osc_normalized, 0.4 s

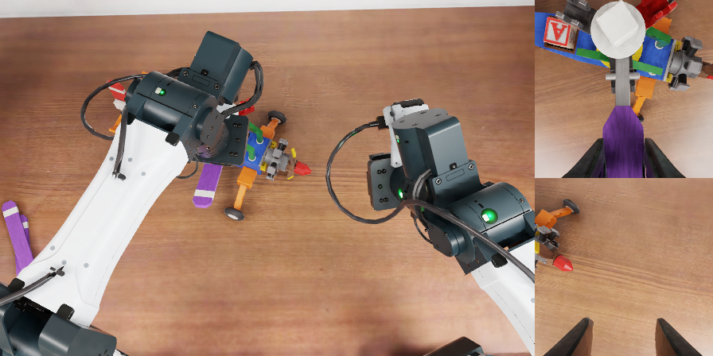R 292 -154 245, 60 10 -79, 15 -99 -1, 39. L 335 90 230, 29 -5 -95, -17 -99 0, 25. Camera 24 20 904, 36 0 -93, -3 -100 -1

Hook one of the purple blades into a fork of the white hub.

[0.000, 0.000, 0.000, 0.000, 0.000, 0.000, 0.16, -0.004, -0.004, -0.005, -0.001, -0.004, -0.006, 1.00]
